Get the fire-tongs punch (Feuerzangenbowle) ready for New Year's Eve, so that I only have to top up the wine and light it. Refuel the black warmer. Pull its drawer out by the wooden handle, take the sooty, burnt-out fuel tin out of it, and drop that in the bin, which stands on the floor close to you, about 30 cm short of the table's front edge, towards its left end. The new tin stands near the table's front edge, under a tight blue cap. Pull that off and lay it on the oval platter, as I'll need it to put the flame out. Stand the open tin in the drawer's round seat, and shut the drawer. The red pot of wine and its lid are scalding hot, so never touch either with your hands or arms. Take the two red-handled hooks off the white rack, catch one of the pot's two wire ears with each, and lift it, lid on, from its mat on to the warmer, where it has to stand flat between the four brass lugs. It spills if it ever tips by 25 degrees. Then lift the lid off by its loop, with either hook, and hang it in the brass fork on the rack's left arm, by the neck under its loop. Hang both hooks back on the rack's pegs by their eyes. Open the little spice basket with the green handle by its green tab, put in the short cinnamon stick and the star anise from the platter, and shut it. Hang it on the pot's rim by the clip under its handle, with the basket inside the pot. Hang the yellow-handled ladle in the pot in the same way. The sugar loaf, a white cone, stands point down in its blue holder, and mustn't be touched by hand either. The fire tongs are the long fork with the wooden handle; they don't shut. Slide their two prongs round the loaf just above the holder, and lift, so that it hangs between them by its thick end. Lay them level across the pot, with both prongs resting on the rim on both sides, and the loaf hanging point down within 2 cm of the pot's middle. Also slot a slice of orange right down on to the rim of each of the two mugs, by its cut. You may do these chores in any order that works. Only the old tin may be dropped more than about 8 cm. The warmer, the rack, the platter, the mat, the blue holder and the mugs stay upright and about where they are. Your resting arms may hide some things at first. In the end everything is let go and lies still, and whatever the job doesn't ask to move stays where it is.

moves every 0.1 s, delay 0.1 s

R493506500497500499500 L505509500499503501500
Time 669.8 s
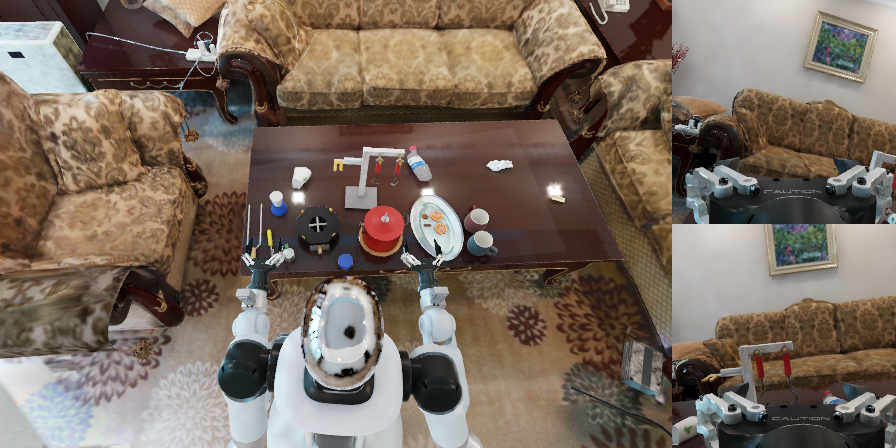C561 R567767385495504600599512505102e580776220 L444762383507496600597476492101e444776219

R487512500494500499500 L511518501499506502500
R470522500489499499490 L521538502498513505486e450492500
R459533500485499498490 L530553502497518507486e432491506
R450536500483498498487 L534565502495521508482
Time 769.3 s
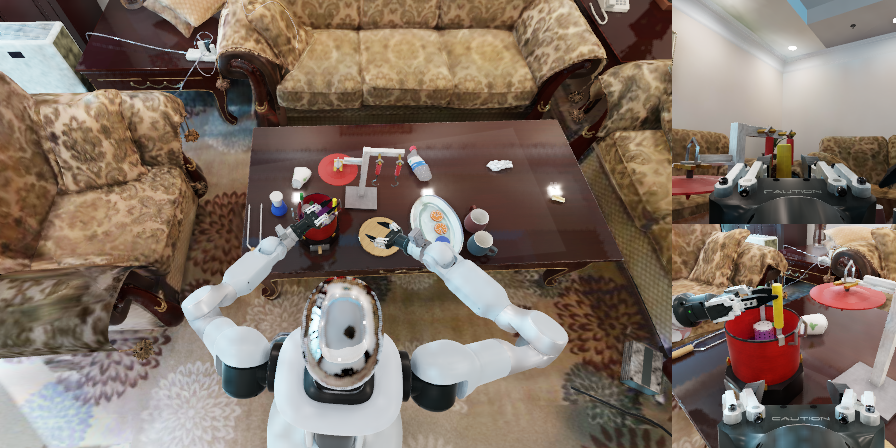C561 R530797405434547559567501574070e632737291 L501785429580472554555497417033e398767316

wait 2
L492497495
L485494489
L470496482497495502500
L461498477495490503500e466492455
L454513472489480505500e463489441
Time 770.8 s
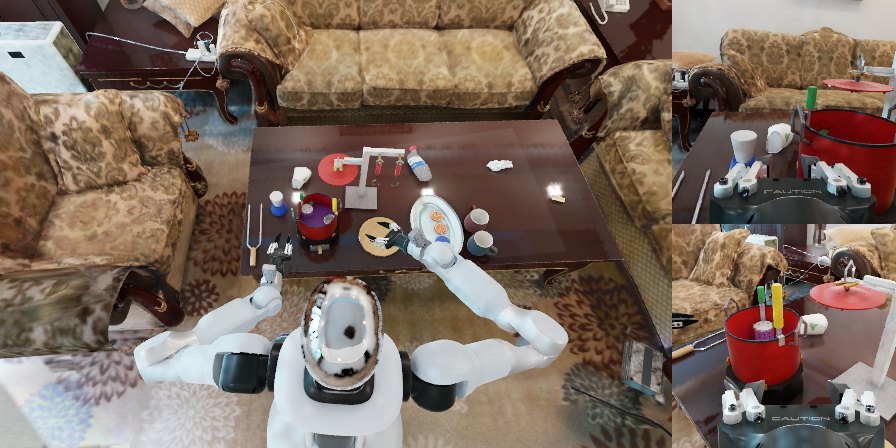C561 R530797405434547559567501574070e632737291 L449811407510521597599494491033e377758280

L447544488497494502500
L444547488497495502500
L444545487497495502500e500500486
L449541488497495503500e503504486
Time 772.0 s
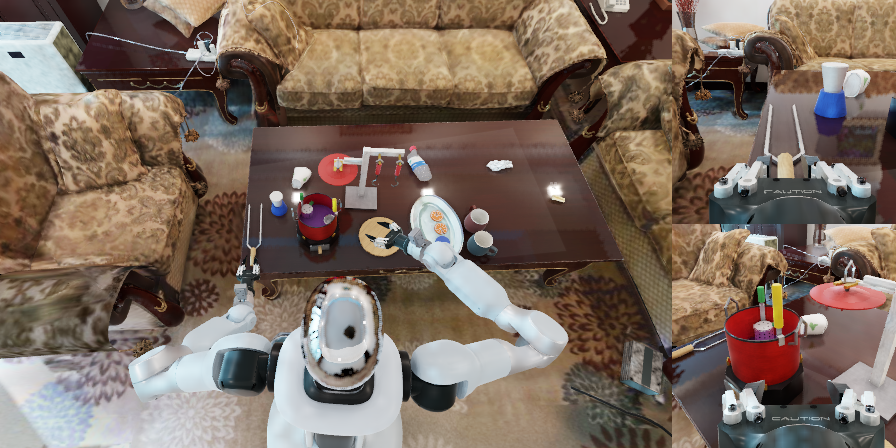C561 R530797405434547559567501574070e632737291 L412842398495528596600498505033e377758272

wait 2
L499509512500499500500
L498518523
L496521519
L494521510
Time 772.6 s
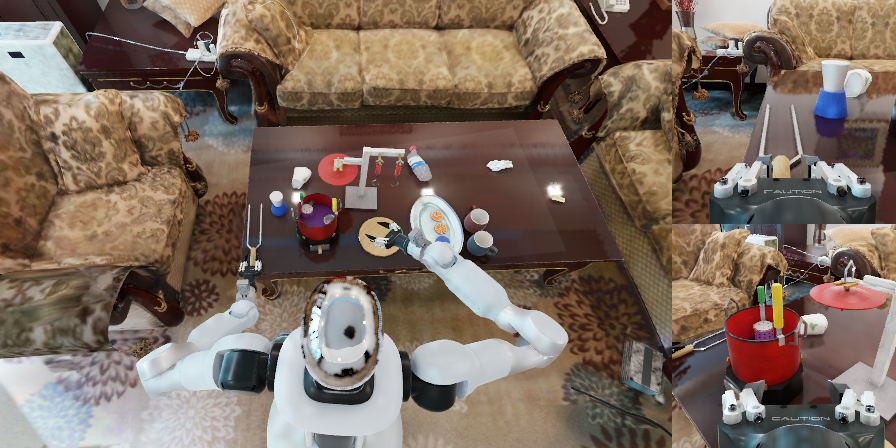C561 R530797405434547559567501574070e632737291 L413844403496527596600497505033e380762273

L496517505
L497512505e511512499
L498507503500500500466e508509497
L496504500500499500466
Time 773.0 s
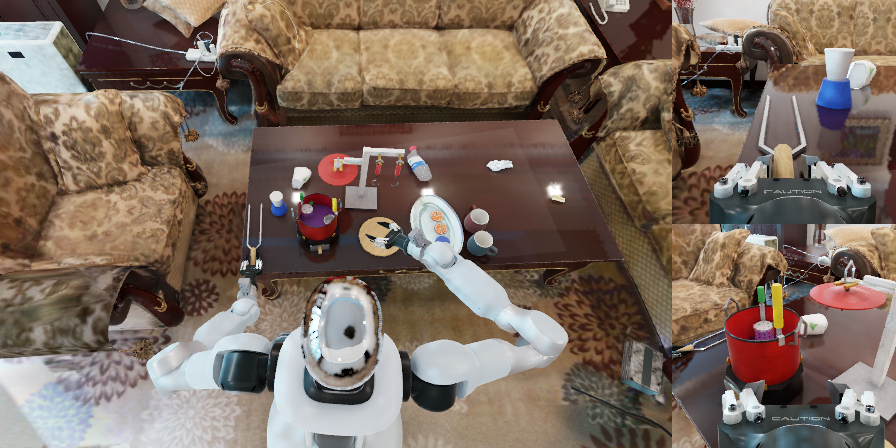C561 R530797405434547559567501574070e632737291 L413851407495528596600498505028e384767275

L497501499500499501477
L498501499500499500481
L498501499500500500481
L499501499500500500481
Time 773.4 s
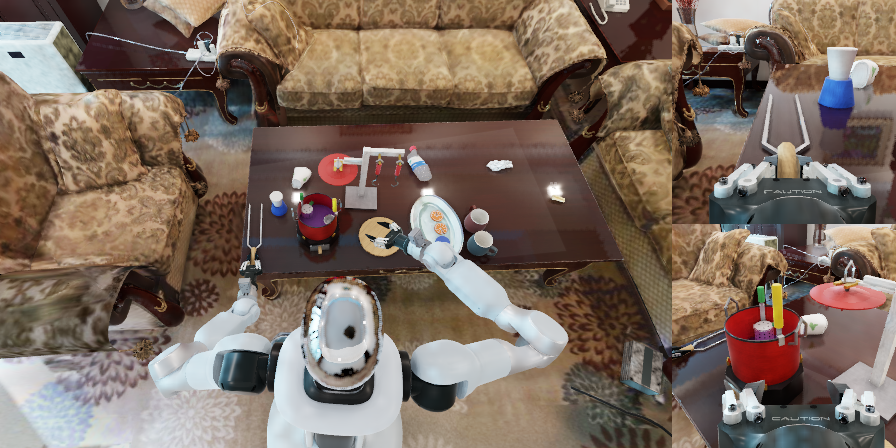C561 R530797405434547559567501574070e632737291 L412851407495527596600498506020e385768275

L499501499
L499501499
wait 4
L499493499
L499484499
L501468498500502500490
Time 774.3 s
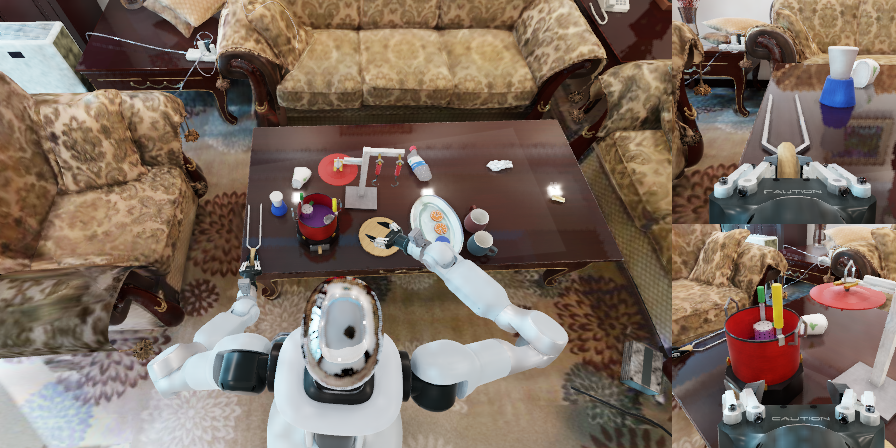C561 R530797405434547559567501574070e632737291 L411850406494528596600498507020e383766274

L503457496501505499490
L506461478501514499490
L511470460501522500490
L517484461501519501490e481462484
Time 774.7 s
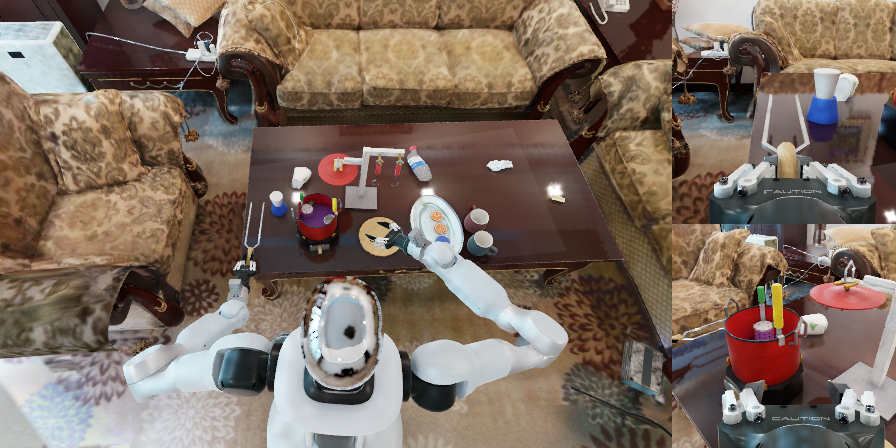C561 R530797405434547559567501574070e632737291 L412838399507528596600498493020e374754270

L528491473501515500490e494484487
L521493488501508498490
L506493499
L502494504
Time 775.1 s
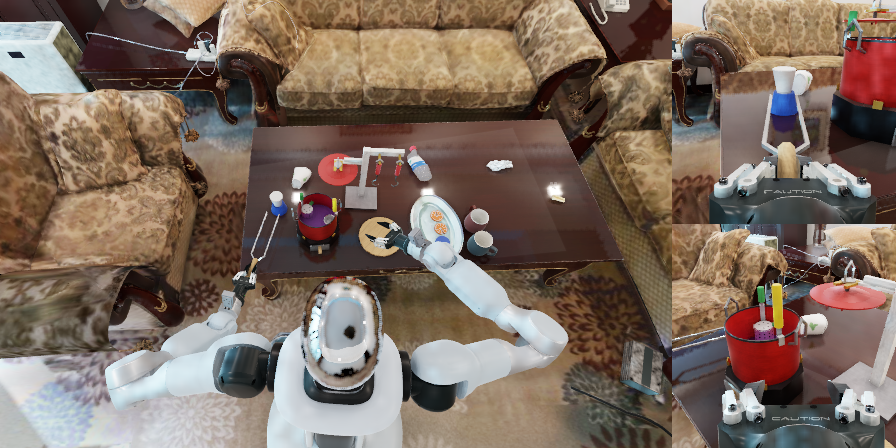C561 R530797405434547559567501574070e632737291 L418836388523529593597498477020e370744266

L503495503
L503495503
L502496502
L501498501
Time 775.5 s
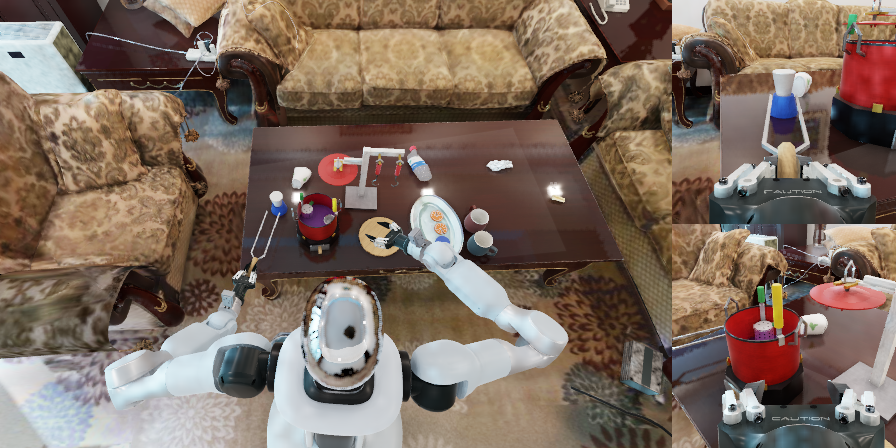C561 R530797405434547559567501574070e632737291 L419835388523528593597498476020e370744267

hold
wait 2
L501502507
L503504513
L503505521
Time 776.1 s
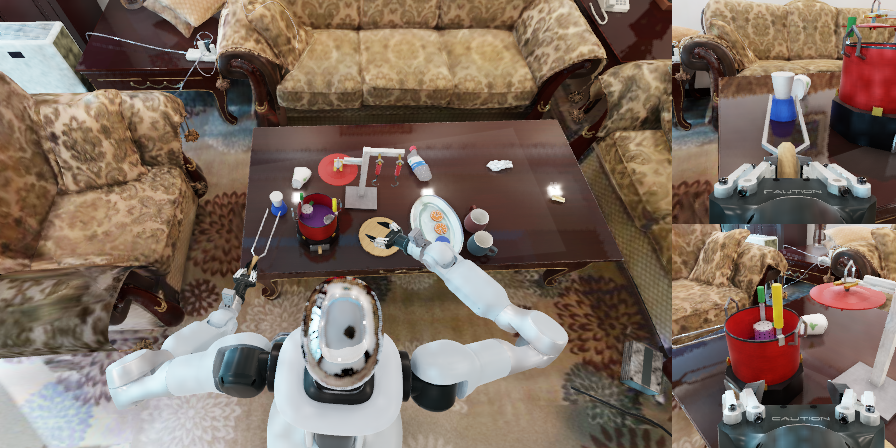C561 R530797405434547559567501574070e632737291 L419835391524527593597498476020e370746267

L504506525
L505504530e512524506
L506504531e514524507
L505501534
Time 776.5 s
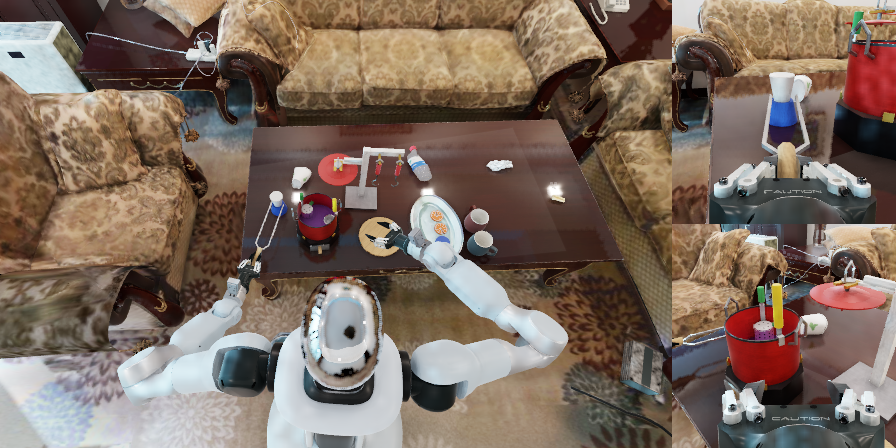C561 R530797405434547559567501574070e632737291 L422836401524528593597498475020e374753270

L504501534
L505502533
L506504532
L507503532
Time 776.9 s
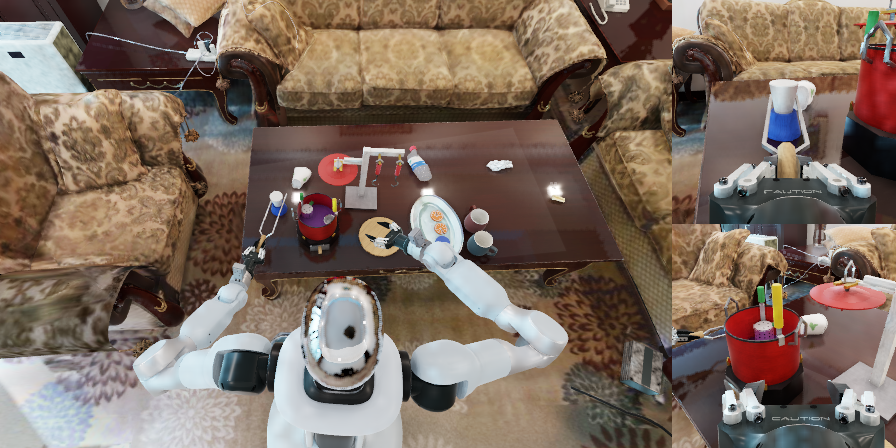C561 R530797405434547559567501574070e632737291 L425835416524527593597498476020e379761276

L507504532
L504499523
L502494514
L501488505
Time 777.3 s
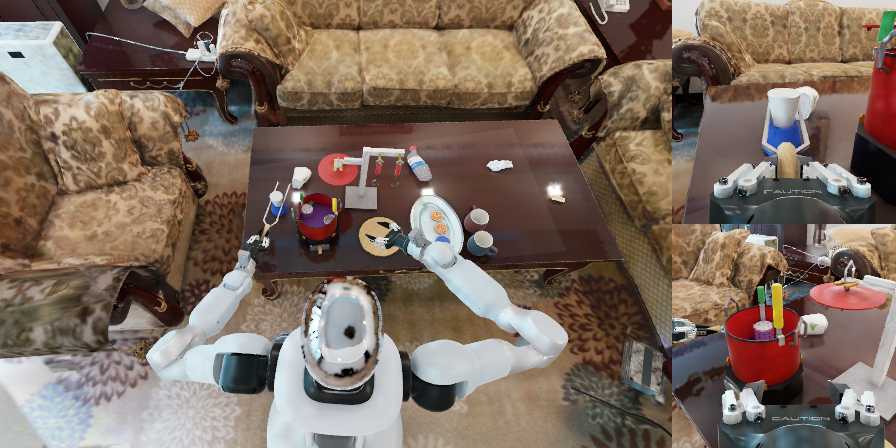C561 R530797405434547559567501574070e632737291 L427834427524527593597498476020e383766283

L500482502
L499483500e496496494
L500487499e498498494
L501486500
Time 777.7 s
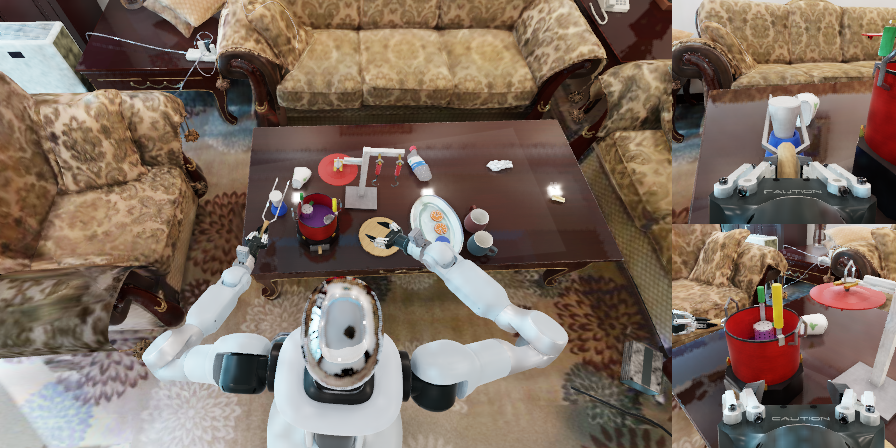C561 R530797405434547559567501574070e632737291 L427829428524528593597498476020e382764282

L501484501
L500478501
L501472500
L501467500
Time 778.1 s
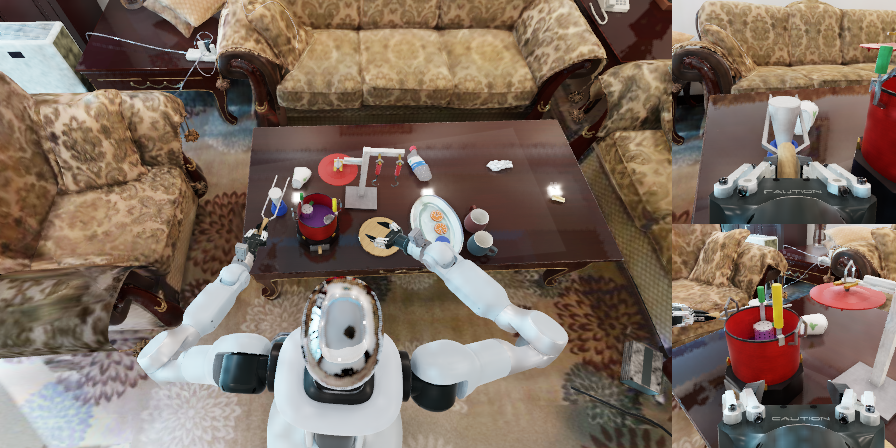C561 R530797405434547559567501574070e632737291 L427822428524528593597498476020e380761281

L501467500
L501474500
L501480500
L501491500
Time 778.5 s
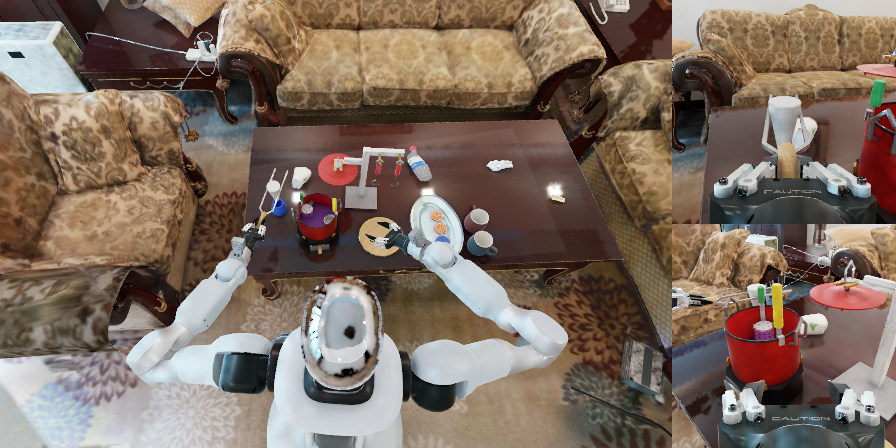C561 R530797405434547559567501574070e632737291 L428810428524528593597498476020e376756280

L500496500
hold
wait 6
L500493495
L501485489
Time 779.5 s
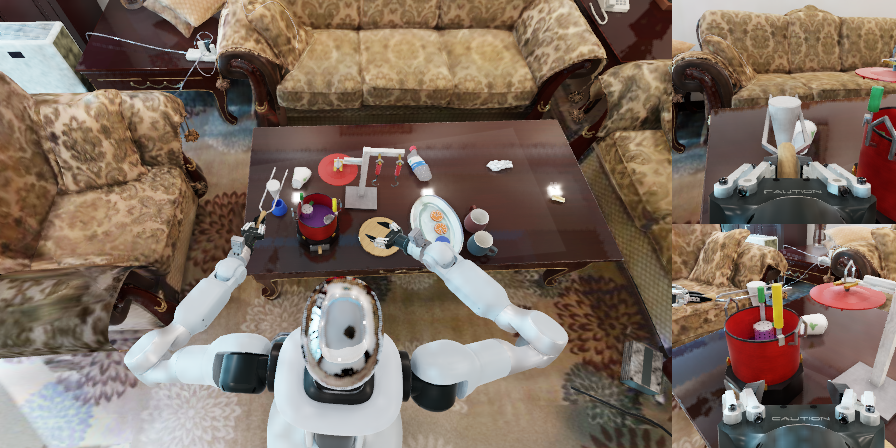C561 R530797405434547559567501574070e632737291 L427809427524528593597498476020e375754280

L503472481
L505465476
L509461475
L512462476
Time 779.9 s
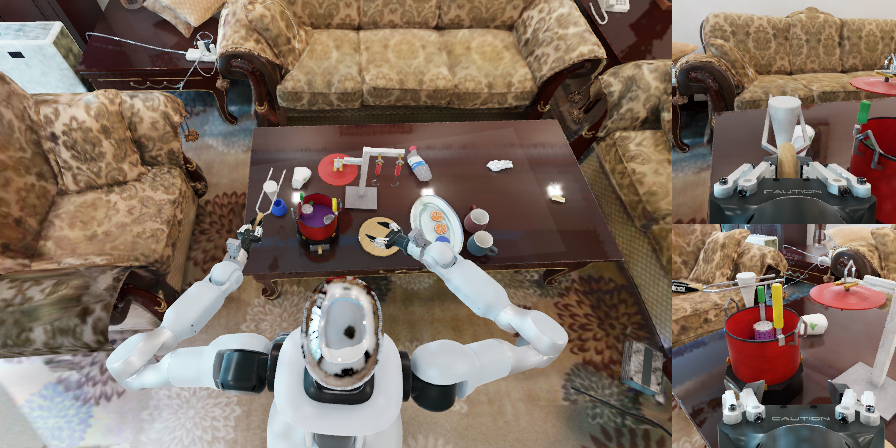C561 R530797405434547559567501574070e632737291 L427798419523528593597498477020e369744276

L519464477
L523465479
L530467481
L533470483500502500490e498490498
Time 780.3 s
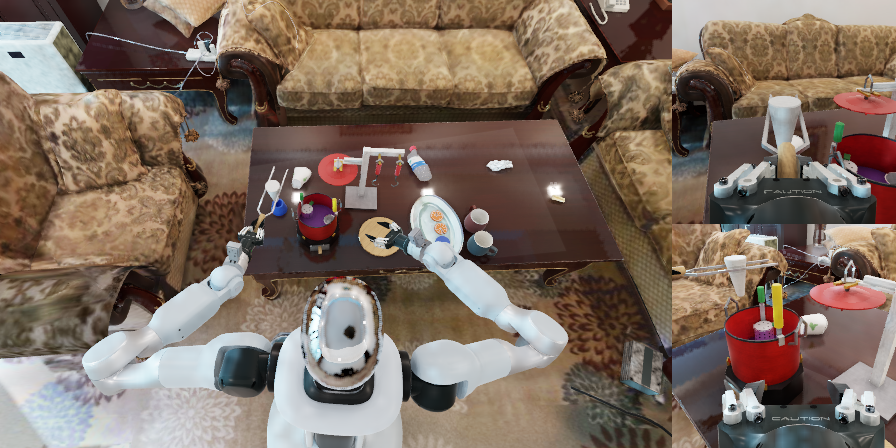C561 R530797405434547559567501574070e632737291 L433785411523528593597498477020e364729274

L537473482e501502497
L536473484
L538481485
L540488485
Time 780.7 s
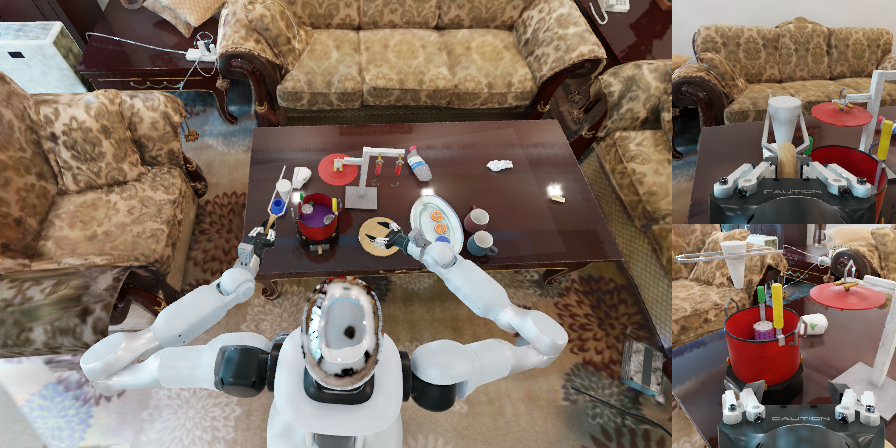C561 R530797405434547559567501574070e632737291 L446775404523529593597499476020e365731274

L542501484500502499490
L543506486
L542514487
L542516487
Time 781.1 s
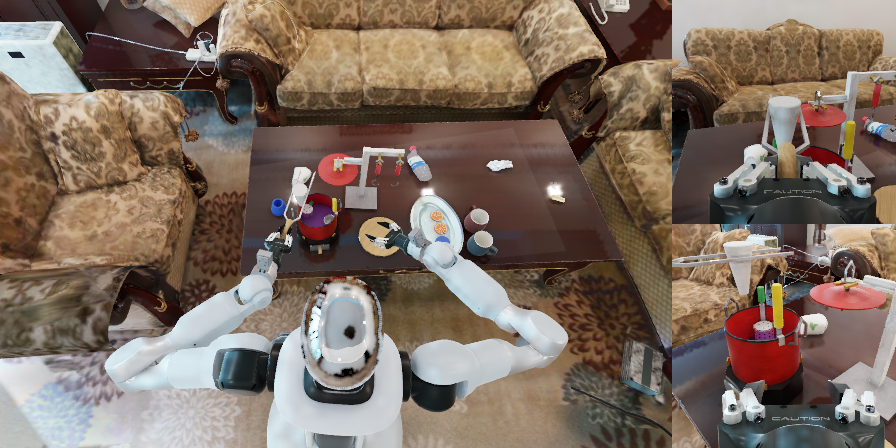C561 R530797405434547559567501574070e632737291 L461775398524528593597499475020e371747274

L531523492e524539498
L519527498e519527496
L507532503
L503533504
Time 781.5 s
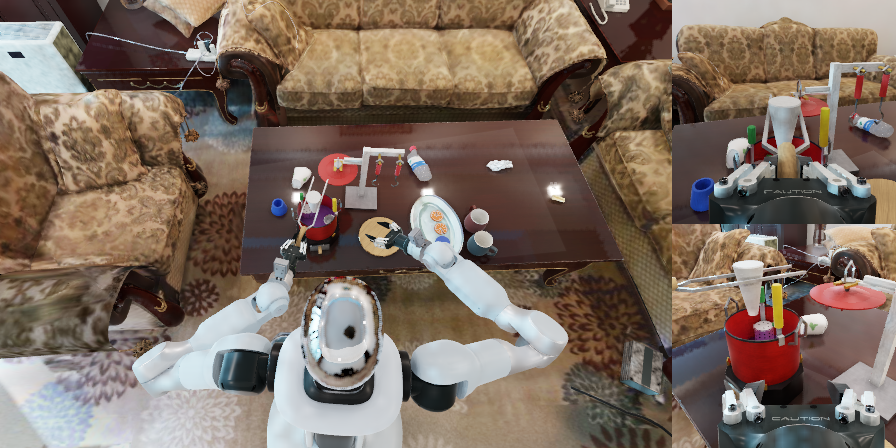C561 R530797405434547559567501574070e632737291 L472783396525528593597498474020e379761274

L501534505
L501534505
L502531505
L502528505
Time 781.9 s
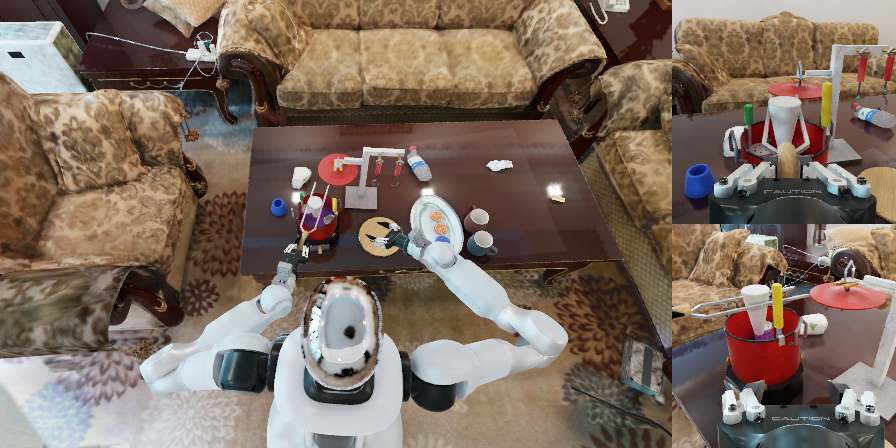C561 R530797405434547559567501574070e632737291 L473795398525528593597498474020e382765274

L502520504
L501515503
L502510503e507507497
L502509503e507507497
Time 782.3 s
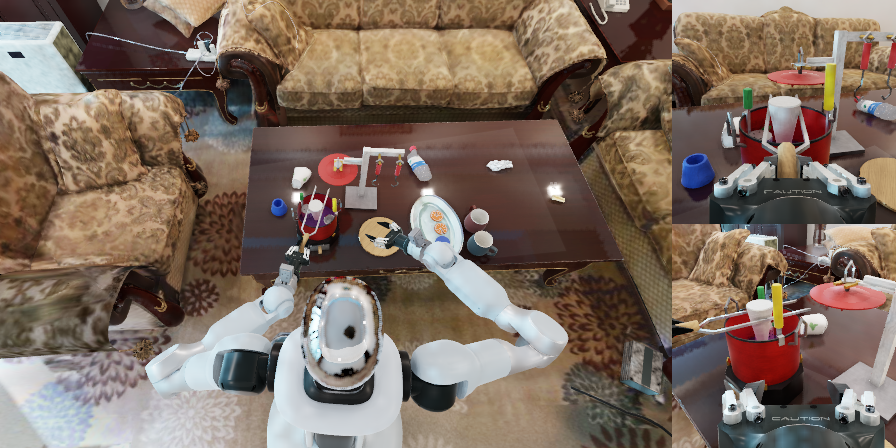C561 R530797405434547559567501574070e632737291 L473803399525528593597498474020e384768274

L501506502
L500503501
hold
hold
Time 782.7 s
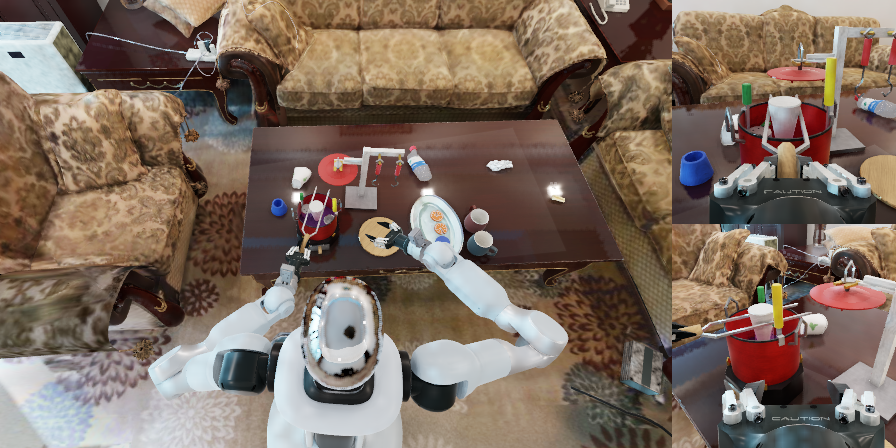C561 R530797405434547559567501574070e632737291 L473805400525528593597498474020e386769273

R508505504499503500500 L501500500500500500520
R515509508497506499500 L501500500500500499520
R534519517495512498500 L501500500500500499518
R547525525493516497500 L501501500500500500506
R555532527492519497500 L498496490
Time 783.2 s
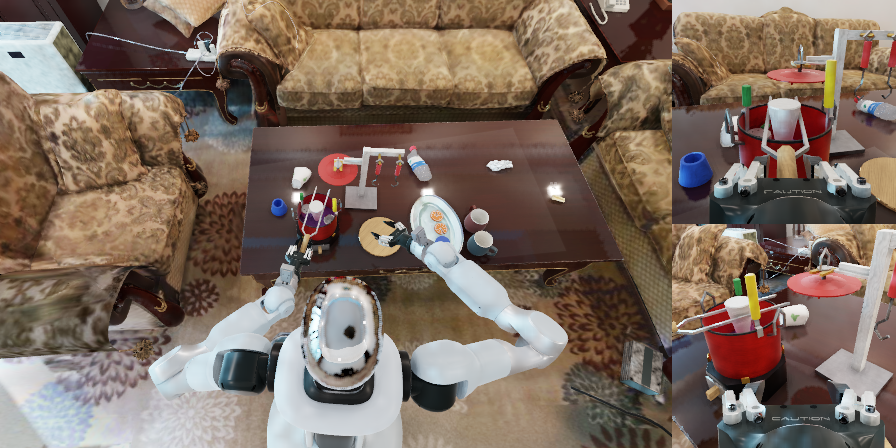C561 R539802410442551564575504566070e632738291 L473804400525528593597498474038e385769272

R555530529492519497500 L496490480
R555532527492519497500 L491478469
R556530529493519497500e491517506 L488470463
R556531528493520497500e489519508 L482466469
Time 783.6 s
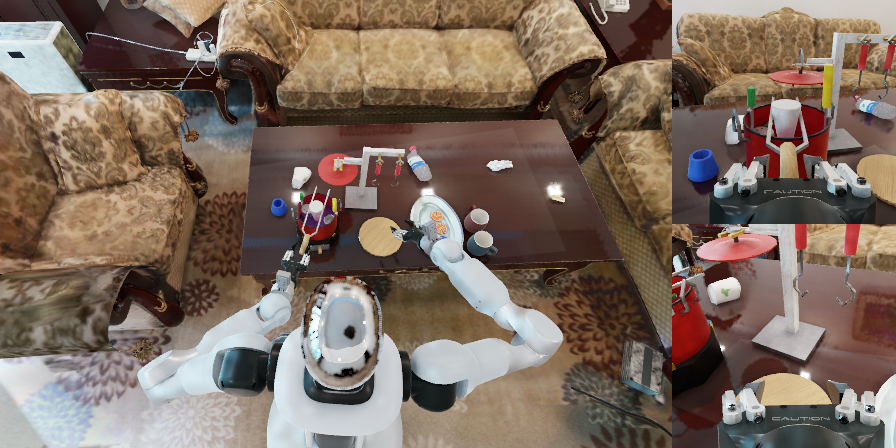C561 R561814422463561570590506543070e630741293 L470799391524528593597498475039e380762269

R556531529494521498500 L477465478
R555531528496520498500 L485477491
R556531528497520498500 L497491497e497492496
R557530528497521498500 Le502502495
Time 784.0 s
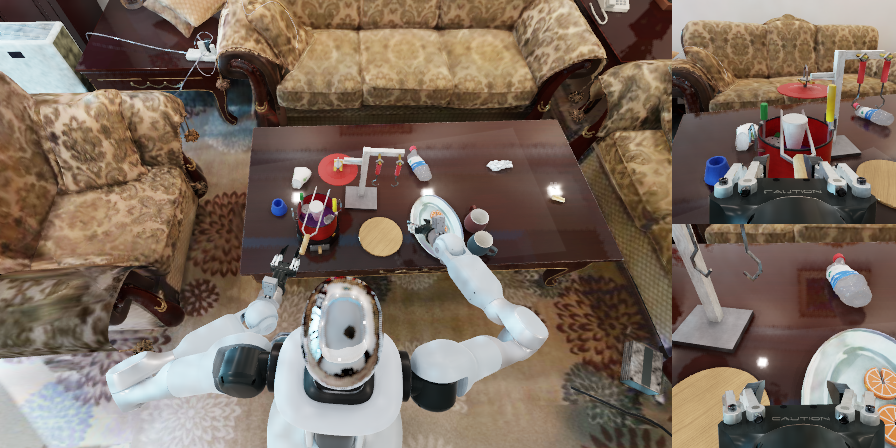C561 R583827433486567573599505515070e625748297 L463789384525528593597498475039e371746265

R556529529497521498500
R550525527498519498500
R545523524498517498500
R532516516499512499500
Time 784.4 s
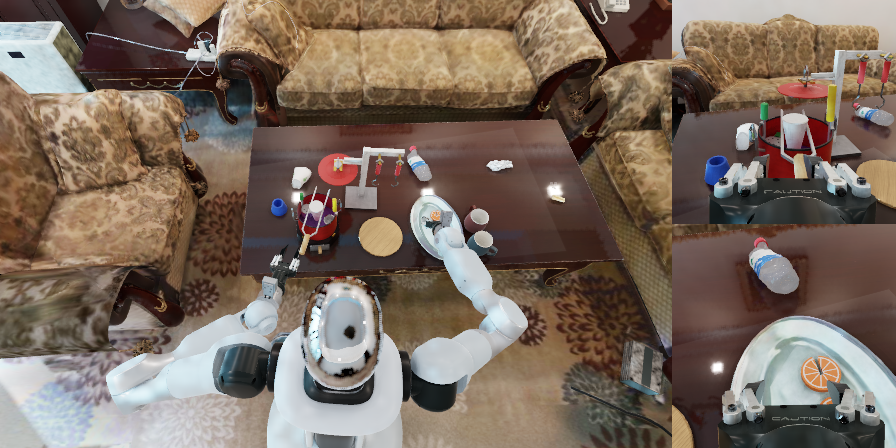C561 R604839444508570571599502487070e617754306 L463789384525528593597498475039e371747264

R521508511499508500500
R511503505499504500500
R504499503
hold
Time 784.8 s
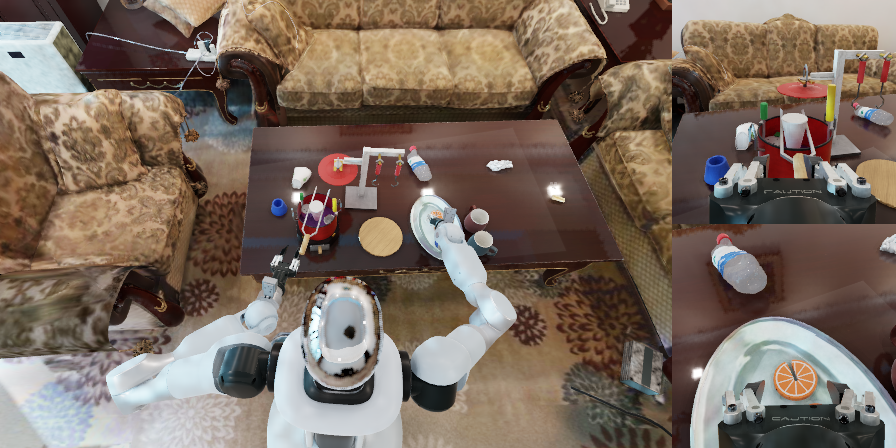C561 R612842448515571569598502478070e611756311 L463789384525528593597498475039e371747264

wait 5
R502513510
R504527520
R503528516
R505521508
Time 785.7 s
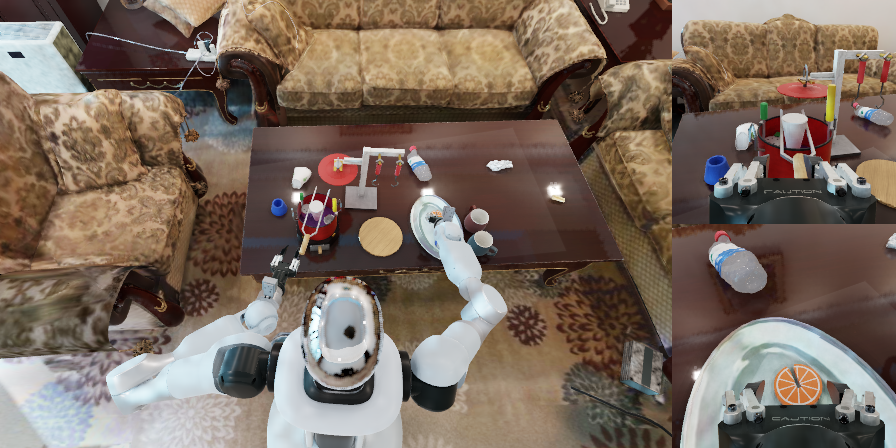C561 R612848453514571569598502478070e606758316 L463789384525528593597498475039e371747264

R505510503500500499460
R502504500500500499460
R500501499500500500460
R499501499500499500460
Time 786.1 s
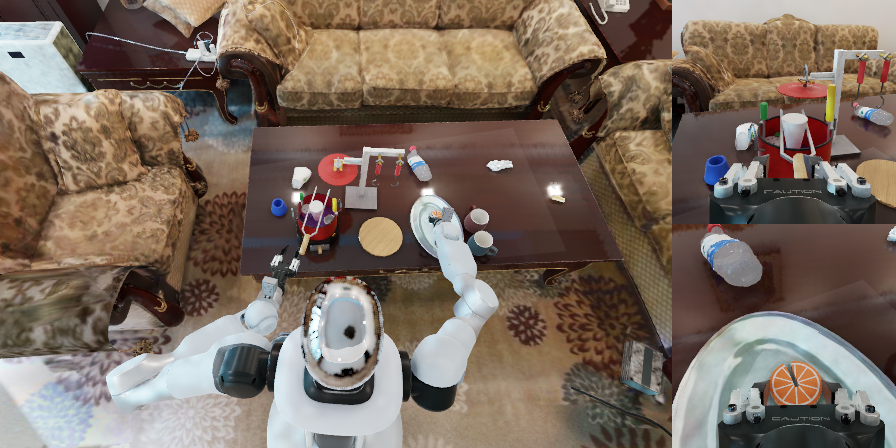C561 R613852455515571569597502477057e602758320 L463789384525528593597498475039e371747264

R499501500500499500460
R500501499500500500460
hold
hold
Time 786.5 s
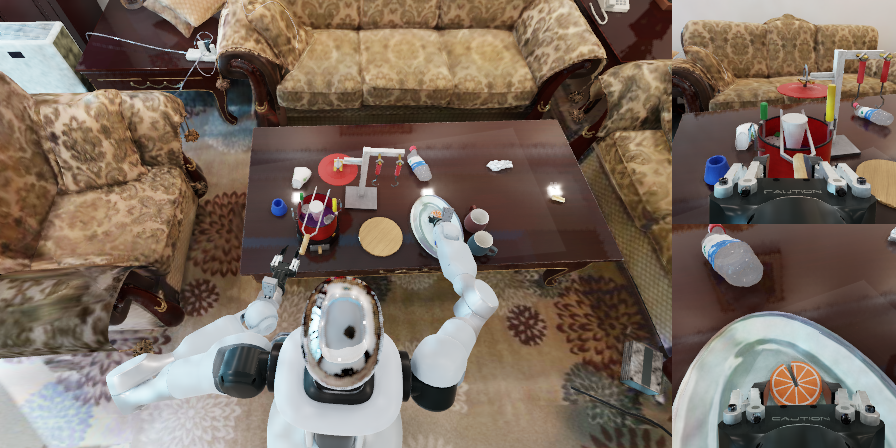C561 R613852455515571569597502478057e602758320 L463789384525528593597498475039e371747264

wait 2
R501489499
R501478499
R508468498499492491490
R514466495496483482490
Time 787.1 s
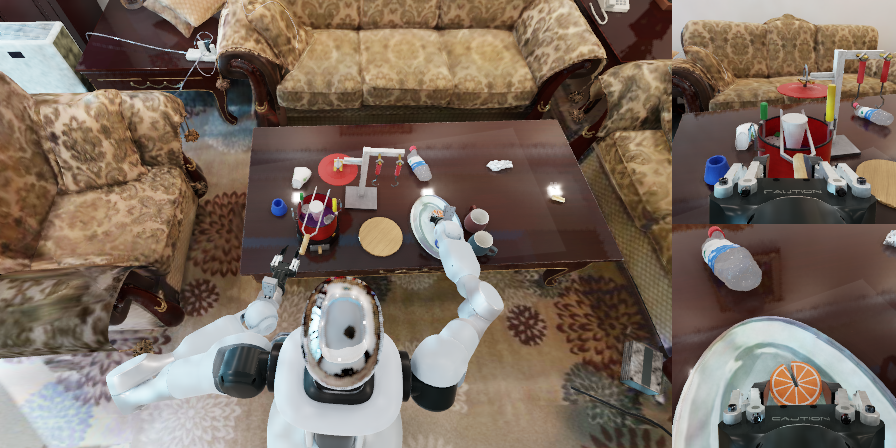C561 R614847453515571569598499479057e606756318 L463789384525528593597498475039e371747264

R522468492494477475490
R525470492494474471490
R526475489492474470490
R527475488492474470490
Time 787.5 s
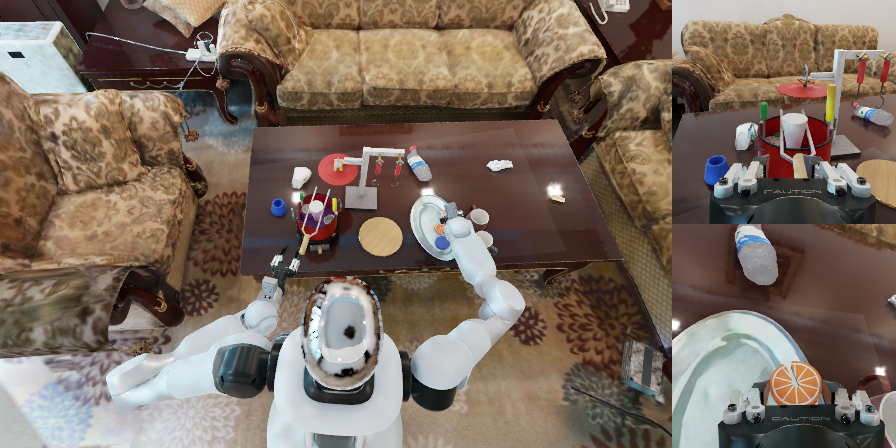C561 R622838449518571568594468509057e615747315 L463789384525528593597498475039e371747264

R527473490492473471490
R528474489490473471490
R528475490490474470490
R526476491491474471490
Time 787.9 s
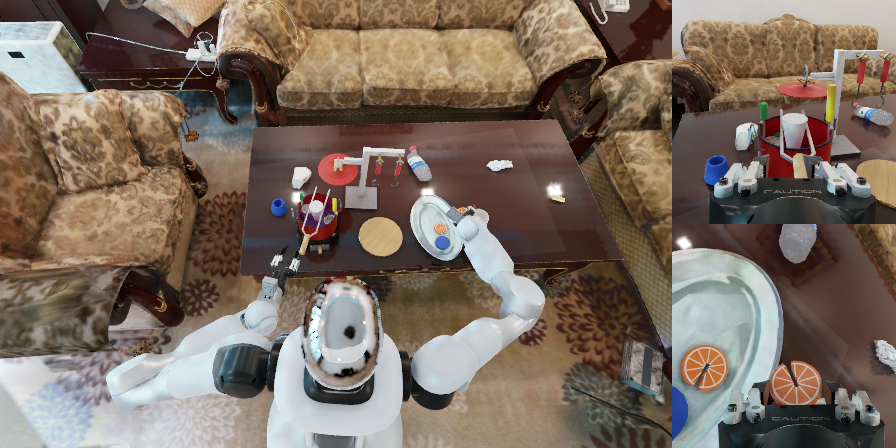C561 R637829441524572565556435552057e624732313 L463789384525528593597498475039e371747264

R524482491490474471490
R526485493489474471490
R524490496488474472490
R525492497488475471490
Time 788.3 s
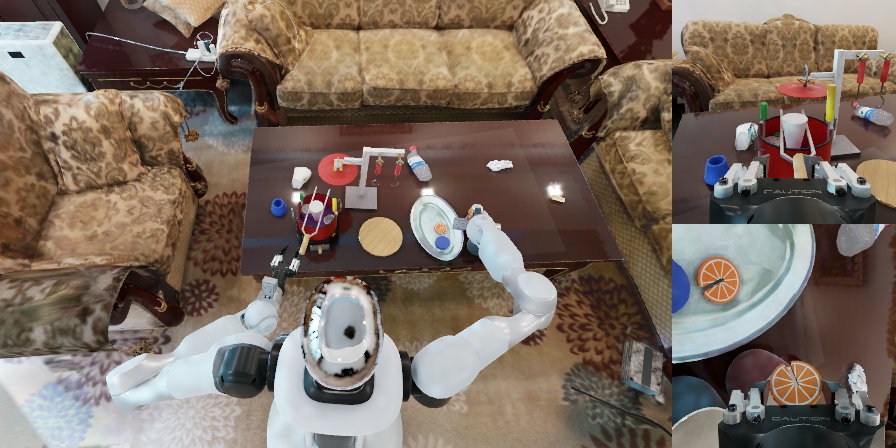C561 R648823437529572563501434575057e627722312 L463789384525528593597498475039e371747264

R526494497487475471490
R523495498487474472490
R524494498487476473490
R524496497487477473490
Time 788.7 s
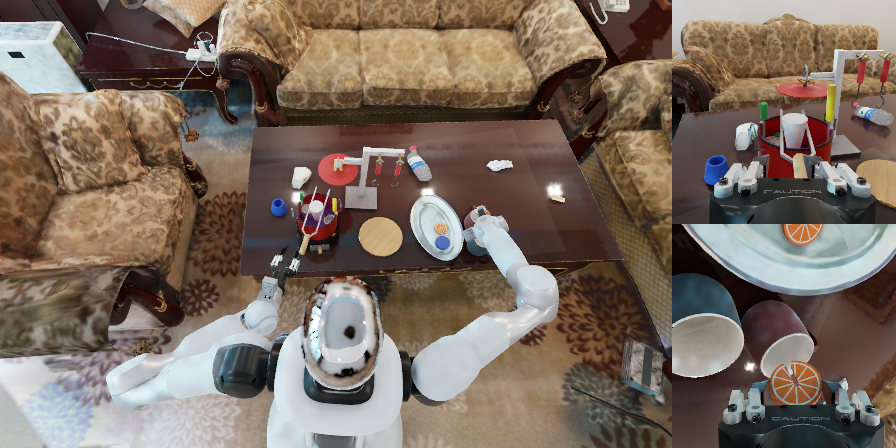C561 R660821435535571561449460576057e626716315 L463789384525528593597498475039e371747264

R514503500493486484490e497502504
R507511501498495494490e497510502
R501510500
R499504501
